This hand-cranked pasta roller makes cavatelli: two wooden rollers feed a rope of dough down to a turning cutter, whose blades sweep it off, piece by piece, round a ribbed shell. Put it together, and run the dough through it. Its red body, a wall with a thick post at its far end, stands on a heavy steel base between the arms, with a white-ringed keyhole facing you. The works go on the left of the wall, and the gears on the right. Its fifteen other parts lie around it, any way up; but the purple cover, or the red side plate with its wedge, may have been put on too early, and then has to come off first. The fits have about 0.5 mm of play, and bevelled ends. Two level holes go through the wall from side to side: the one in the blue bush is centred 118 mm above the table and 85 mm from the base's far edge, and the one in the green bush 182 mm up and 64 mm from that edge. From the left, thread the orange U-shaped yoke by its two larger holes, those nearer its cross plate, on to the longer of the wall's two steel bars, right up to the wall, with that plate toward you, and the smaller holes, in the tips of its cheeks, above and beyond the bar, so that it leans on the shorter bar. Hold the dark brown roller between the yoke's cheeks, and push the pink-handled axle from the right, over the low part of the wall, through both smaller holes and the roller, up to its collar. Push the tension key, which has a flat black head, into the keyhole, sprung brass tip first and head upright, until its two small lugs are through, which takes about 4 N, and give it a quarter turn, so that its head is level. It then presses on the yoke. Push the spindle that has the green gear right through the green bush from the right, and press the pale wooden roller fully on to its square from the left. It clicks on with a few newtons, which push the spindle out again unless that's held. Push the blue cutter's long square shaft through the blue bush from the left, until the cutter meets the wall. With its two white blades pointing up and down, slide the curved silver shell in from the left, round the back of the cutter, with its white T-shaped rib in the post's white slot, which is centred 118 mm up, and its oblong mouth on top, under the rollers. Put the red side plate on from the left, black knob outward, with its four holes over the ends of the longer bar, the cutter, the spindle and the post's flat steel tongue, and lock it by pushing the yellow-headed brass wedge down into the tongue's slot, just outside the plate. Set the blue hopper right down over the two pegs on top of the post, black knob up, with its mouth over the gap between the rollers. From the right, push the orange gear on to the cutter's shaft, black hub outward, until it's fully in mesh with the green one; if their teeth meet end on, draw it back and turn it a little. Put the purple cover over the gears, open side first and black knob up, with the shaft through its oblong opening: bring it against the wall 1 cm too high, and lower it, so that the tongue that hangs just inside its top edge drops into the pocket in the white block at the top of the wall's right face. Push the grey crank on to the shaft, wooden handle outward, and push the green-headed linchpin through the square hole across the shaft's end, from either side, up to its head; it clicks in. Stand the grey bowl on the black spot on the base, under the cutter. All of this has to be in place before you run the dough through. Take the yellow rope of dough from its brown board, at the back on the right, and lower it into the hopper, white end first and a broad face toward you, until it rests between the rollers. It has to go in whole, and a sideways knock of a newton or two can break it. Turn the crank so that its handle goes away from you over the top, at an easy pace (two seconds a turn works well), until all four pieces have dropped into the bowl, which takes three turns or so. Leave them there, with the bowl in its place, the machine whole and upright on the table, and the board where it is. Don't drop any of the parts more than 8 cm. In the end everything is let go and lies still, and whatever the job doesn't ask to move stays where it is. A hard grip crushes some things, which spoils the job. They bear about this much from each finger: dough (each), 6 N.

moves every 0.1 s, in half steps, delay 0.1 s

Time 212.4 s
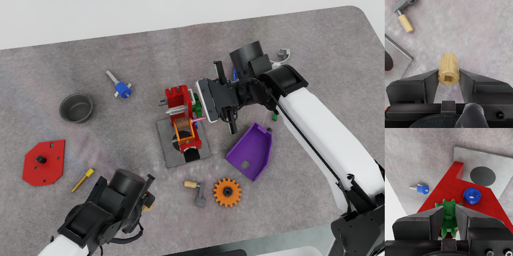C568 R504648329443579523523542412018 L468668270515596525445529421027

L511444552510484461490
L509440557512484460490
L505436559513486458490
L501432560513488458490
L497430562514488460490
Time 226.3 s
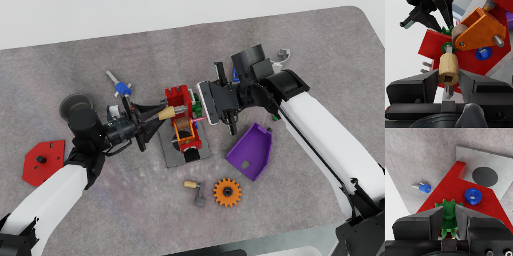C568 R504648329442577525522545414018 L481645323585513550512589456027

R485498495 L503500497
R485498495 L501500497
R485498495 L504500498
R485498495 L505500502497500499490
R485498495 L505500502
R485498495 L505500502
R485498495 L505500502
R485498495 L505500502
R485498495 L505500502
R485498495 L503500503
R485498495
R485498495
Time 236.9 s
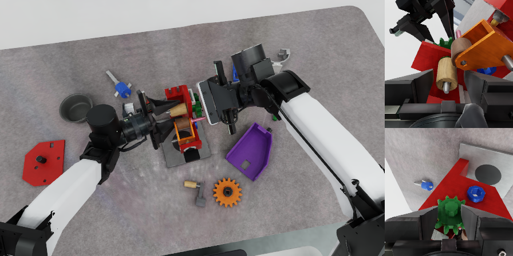C568 R503646329440576526522547414033 L489646324587514548513587452044

R527482493500502494500 L475494487
R528484499500504496500 L479494487
R529488503502506495500 L484496487
R534490508503508492500 L486498488
R542496517505510487500 L491498489
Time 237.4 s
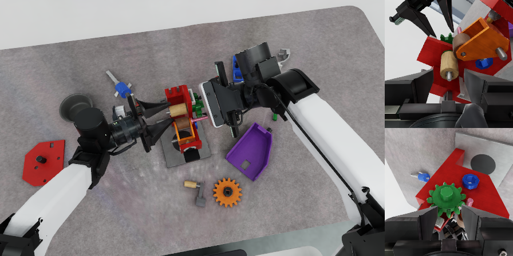C568 R502641323435573520524545414035 L484645322586513548513587452044

R548498521506514484500 L489498489
R558508530507518480500 L489498489
R559512532507518480500 L490498491
R557514533507518480500 L495500493
R555518533506520478500 L498500494
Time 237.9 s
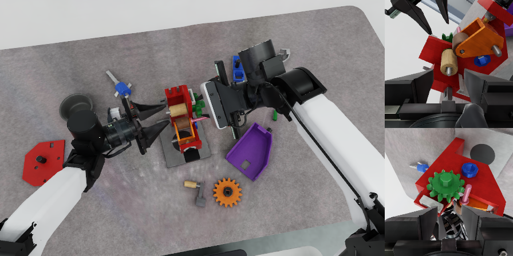C568 R502637321433572518526546415035 L481644320587513548513587453044

R553520534506520478500 L500500496
R552520537506520478500
R554520536507520480500
R554522536506520478500
R543522532507518480500
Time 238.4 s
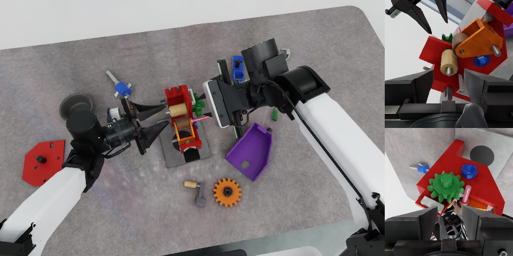C568 R505638323435573520524545414035 L481644320587513548513587453044

R532516524506514484500
R522512517505510487500
R514506514505506491500
R510502509502504495500
R504500505
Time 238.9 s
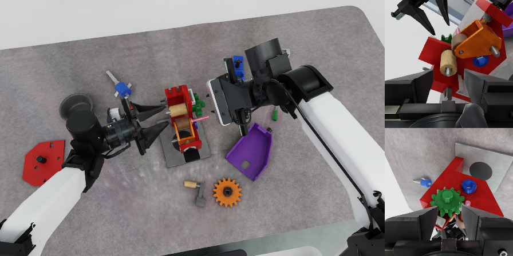C568 R508639325441577525523546414035 L481644320587513547513587453044

hold
R502504499
hold
hold
R509508507498506501500 L499500498502498506500
R517514515497510503500 L499498498506496508500
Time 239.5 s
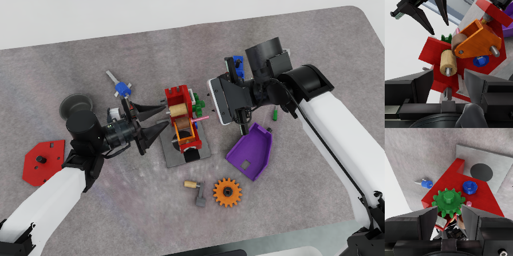C568 R509640325442577526523545414035 L481644319587514547512587453044

R532522530496522506500 L494498500510488518500
R542526539495530509500 L487502501513482525500
R548528543494536511500 L479508507513478531500
R548528543494538511500 L473516513515478535500
R540524540494538511506 L467526520513476536505
